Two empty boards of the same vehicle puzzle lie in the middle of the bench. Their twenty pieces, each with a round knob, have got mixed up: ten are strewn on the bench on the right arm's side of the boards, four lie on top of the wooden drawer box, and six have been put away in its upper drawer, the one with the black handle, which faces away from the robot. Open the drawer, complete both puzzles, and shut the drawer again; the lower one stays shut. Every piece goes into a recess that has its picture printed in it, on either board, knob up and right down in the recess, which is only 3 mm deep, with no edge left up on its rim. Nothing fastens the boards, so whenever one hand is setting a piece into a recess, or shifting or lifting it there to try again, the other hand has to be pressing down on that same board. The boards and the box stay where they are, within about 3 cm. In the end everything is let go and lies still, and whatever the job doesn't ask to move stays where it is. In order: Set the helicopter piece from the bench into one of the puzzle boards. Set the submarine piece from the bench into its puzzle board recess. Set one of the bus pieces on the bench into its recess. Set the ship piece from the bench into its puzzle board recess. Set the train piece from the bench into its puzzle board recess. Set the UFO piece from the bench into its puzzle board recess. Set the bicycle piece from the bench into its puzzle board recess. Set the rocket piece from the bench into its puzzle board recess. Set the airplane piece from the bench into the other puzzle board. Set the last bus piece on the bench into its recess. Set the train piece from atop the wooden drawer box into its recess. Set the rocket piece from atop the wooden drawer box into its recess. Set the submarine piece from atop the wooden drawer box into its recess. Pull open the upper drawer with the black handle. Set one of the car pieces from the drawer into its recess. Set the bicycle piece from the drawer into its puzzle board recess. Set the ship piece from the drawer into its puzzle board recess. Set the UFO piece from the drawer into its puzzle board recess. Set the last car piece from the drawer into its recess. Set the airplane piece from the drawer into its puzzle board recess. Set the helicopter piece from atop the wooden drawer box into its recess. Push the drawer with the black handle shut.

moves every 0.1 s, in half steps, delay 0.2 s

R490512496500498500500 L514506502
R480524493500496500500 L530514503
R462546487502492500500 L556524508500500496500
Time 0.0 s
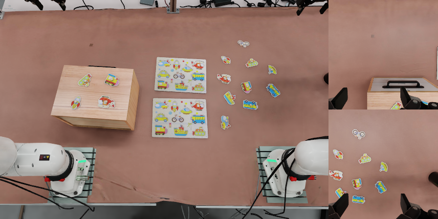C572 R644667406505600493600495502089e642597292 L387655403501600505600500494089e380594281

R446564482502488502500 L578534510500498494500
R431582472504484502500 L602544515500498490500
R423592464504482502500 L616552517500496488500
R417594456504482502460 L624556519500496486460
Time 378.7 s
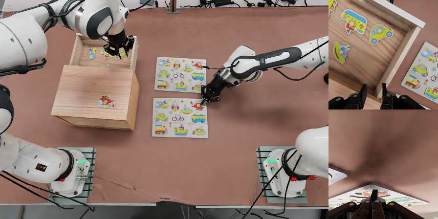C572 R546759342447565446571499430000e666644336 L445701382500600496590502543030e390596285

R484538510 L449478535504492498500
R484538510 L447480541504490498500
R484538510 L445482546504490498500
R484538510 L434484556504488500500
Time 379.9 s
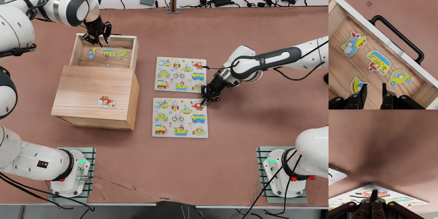C572 R546759342447565446571499430000e666644336 L419707402500600499580501561030e387599294

R484538510 L494540510
R484538510 L496530504
R484538510 L496522500
R484538510 L494518498
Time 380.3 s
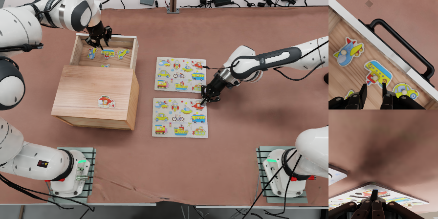C572 R546759342447565446571499430000e666644336 L418717405500600498579501561030e388602300

R484538510 L494508494
R484538510 L494506494
R484538510 L494504492
R484538510 L494504492
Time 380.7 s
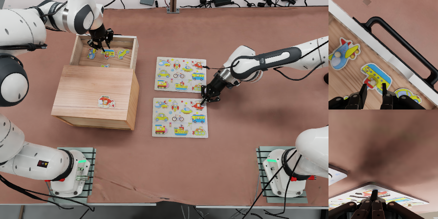C572 R546759342447565446571499430000e666644336 L418721405500600498579501561030e388604302

R484538510 L492506492
R484538510 L494502494
R484538510 L494500494
R484538510 L494500494
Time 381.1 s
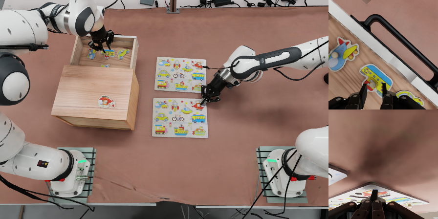C572 R546759342447565446571499430000e666644336 L418724405500600498579501561030e388604303

R484538510 L492496494
R484538510 L492492494
R484538510 L492488494
R484538510 L492486494
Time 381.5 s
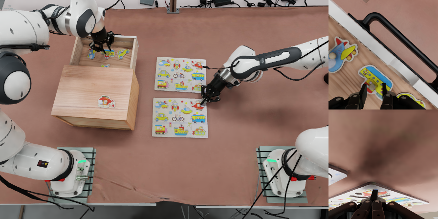C572 R546759342447565446571499430000e666644336 L418726405500600498579501561030e389605304

R484538510 L492486494
R484538510 L492486494
R484538510 L494486492
R484538510 L494486488
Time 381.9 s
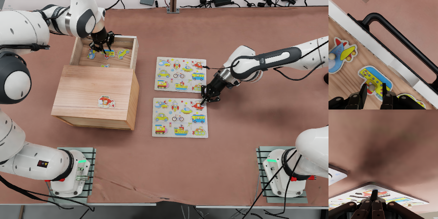C572 R546759342447565446571499430000e666644336 L418726406500600499579500561030e389605304

R484538510 L496486488
R484538510 L498486488
R484538510 L498486490
R484538510 L498486490
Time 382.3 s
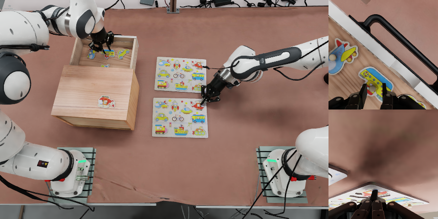C572 R546759342447565446571499430000e666644336 L418726406500600500579500561030e388604303

R484538510 L498486490
R484538510 L498486490
R484538510 L498486490
R484538510 L498488490
R484538510 L498492492
R484538510 L500496494
R484538510
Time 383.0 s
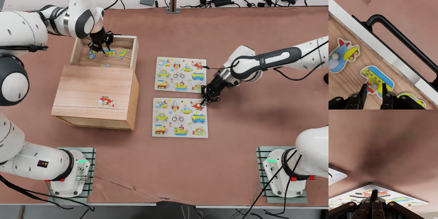C572 R546759342447565446571499430000e666644336 L417724405500600500579500561030e388604302

R484538510
R484538510
R484538510
R484538510
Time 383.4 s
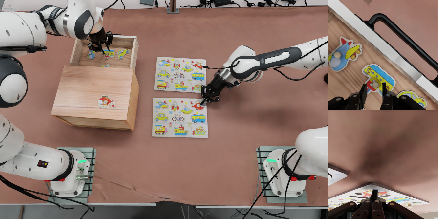C572 R546759342447565446571499430000e666644336 L417724404500600500579500561030e388603301

R484538510
R484538510
R484538510 L500508500
R484538510 L500516498
R484538510 L500522498
R484538510 L500526498
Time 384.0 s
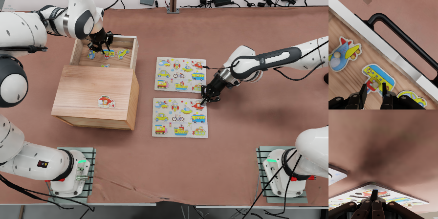C572 R546759342447565446571499430000e666644336 L417724404500600500579500561030e388603301

R484538510 L502522500
R484538510 L502522504
R484538510 L502522506
R484538510 L502522508
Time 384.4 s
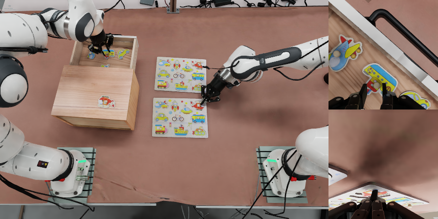C572 R546759342447565446571499430000e666644336 L417726403500600501579500561030e388603301

R484538510 L502524508
R484538510 L504522508
R484538510 L504522508
R484538510 L504520508
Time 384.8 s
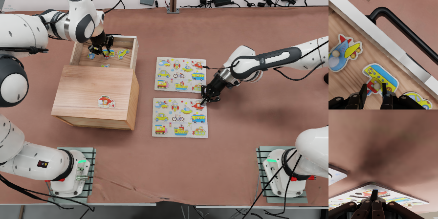C572 R546759342447565446571499430000e666644336 L417728403500600501579499561030e388603302

R484538510 L504518508
R484538510 L502516508
R484538510 L502514508
R484538510 L502514508
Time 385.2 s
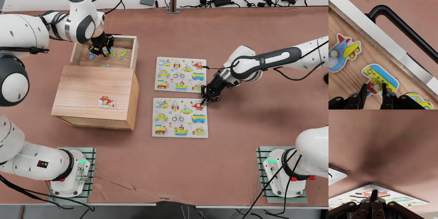C572 R546759342447565446571499430000e666644336 L417728403500600501579499561030e388604302

R484538510 L502514508
R484538510 L502514508
R484538510 L502512508
R484538510 L502508508
R484538510 L502504508
R484538510 L502502508
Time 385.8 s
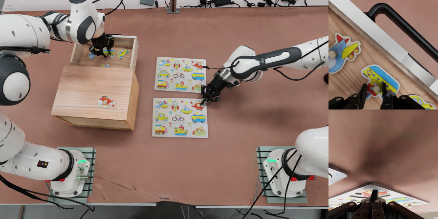C572 R546759342447565446571499430000e666644336 L417730403500600500579500561030e389604303

R484538510 L502502508498500500471
R484538510 L502502506498500500471
R484538510 L502502506498500500472
R484538510 L502504502498500500489
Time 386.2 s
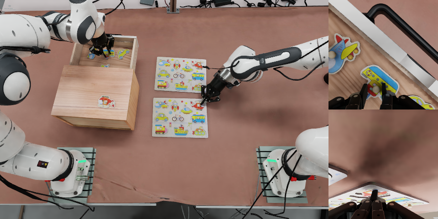C572 R546759342447565446571499430000e666644336 L417730404500600501579499561012e389604303

R484538510 L502504502498500500489
R484538510 L502504502498500500489
R484538510 L502504502
R484538510 L502504502
R484538510 L502504502
R484540510 L502504502
R484540510 L500504500
R484540510 L500504498
R484540510 L500504498
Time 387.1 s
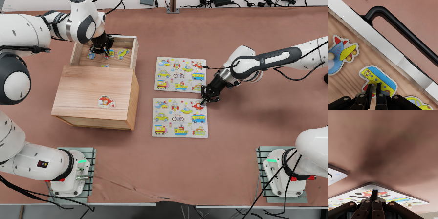C572 R546759342447565446571499430000e666644336 L417730404500600501579499561012e389604303

R484540510 L500504498
R484540510 L500504498
R484540510 L500504498
R484540510 L500504498
R484540510 L500504498
R484540510 L500488498
R484540510 L500472498
R484540510 L500440498
R484540510 L500410496
R484540510 L502376492
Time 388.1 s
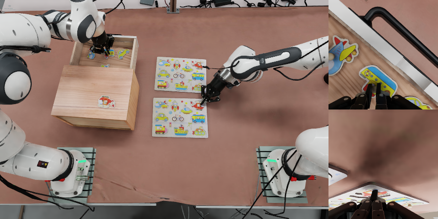C572 R546759342447565446571499430000e666644336 L417729405500600500579500561012e389604303

R484540510 L502352484
R484540510 L519346461500512498490
R484540510 L536350441500526498490
R484540510 L562386414500546498490
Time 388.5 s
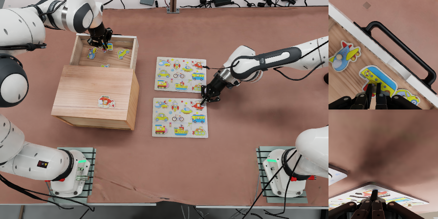C572 R546759342447565446571499430000e666644336 L418716406499600500580501560012e388603300

R484540510 L583420396500558498490
R484540510 L593454383500566498490
R484540510 L592478373500570498490
R484540510 L586486368500572498490
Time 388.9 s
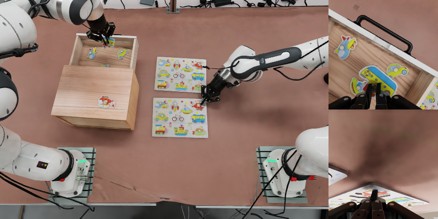C572 R546759342447565446571499430000e666644336 L429700398499600500593501536012e388598290

R484540510 L582486370500572498490
R484540510 L582484374502570496490
R484540510 L584482376502570494490
R484540510 L583482378502570494490
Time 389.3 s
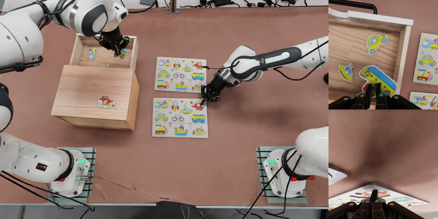C572 R546759342447565446571499430000e666644336 L444701382498600498600502498012e390596284

R484540510 L581484378502570494490
R484540510 L581484380504570494490
R484540510 L581486380502570494490
R484540510 L581486380502570494490
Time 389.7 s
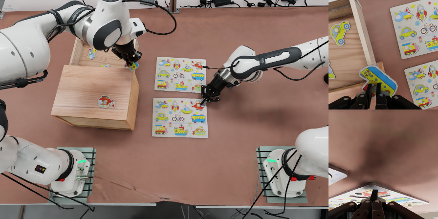C572 R546759342447565446571499430000e666644336 L459700367498600498592501461012e392595278

R484540510 L579486382502570494490
R484540510 L579486384502570494490
R484540510 L577486386502570494490
R484540510 L577494388502570494490
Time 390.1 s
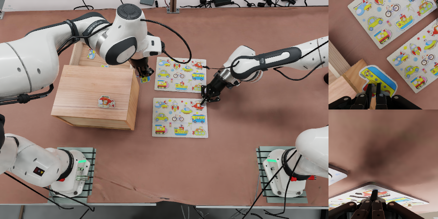C572 R546759342447565446571499430000e666644336 L475700352498600498570500429012e393594274

R484540510 L575504390500570494490
R484540510 L573526396500570494490
R484540510 L571548404500570496490
R484540510 L564576416498570496490
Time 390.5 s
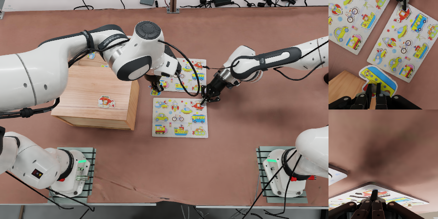C572 R546759342447565446571499430000e666644336 L488701336499600499539500408012e396594273

R484540510 L560596426500572498490
R484540510 L554608437500572500490
R484540510 L554610439500572500490
R484540510 L554608439500572498490
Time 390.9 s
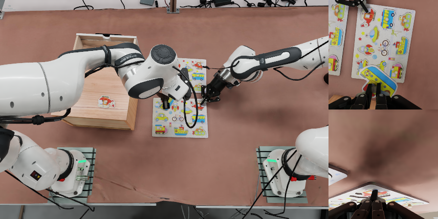C572 R546759342447565446571499430000e666644336 L499713324500600498502498400012e401597276

R484540510 L556604440500572498490
R484540510 L556602442500572498490
R484540510 L558600442500574498490
R484540510 L555592450500568498490
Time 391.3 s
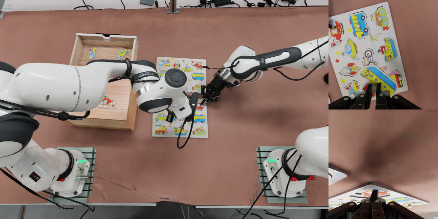C572 R546759342447565446571499430000e666644336 L506731315499600498465498407012e410602284

R484540510 L551586455500562498490
R484540510 L541574469498552498490
R484540510 L533562477498544498490
R484540510 L524546489500534496490
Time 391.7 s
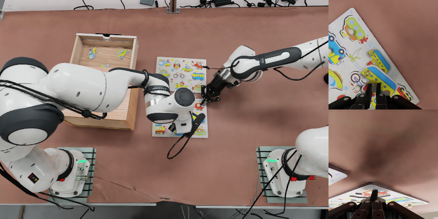C572 R546759342447565446571499430000e666644336 L513746308498600499435497424012e419609291

R484540510 L518536495500526496490
R484540510 L512522498502516496490
R484540510 L508512500502510496490
R484540510 L506504500502506496490
